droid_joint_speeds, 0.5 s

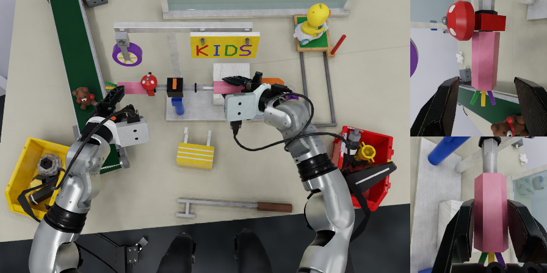R joints -72 -41 42 37 7 -9 46, 446 -37 149, 51 71 -49, 71 -2 71, 29. L joints -51 62 -25 -4 17 15 -43, 413 179 169, 84 -26 -48, -49 0 -87, 49. Camera 138 14 821, 28 0 -96, -2 -100 0

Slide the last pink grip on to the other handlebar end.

[-0.03, 0.06, 0.03, -0.04, -0.02, 0.10, -0.04, 0.78, 0.00, 0.00, 0.00, 0.00, 0.00, 0.00, 0.00, 0.40]
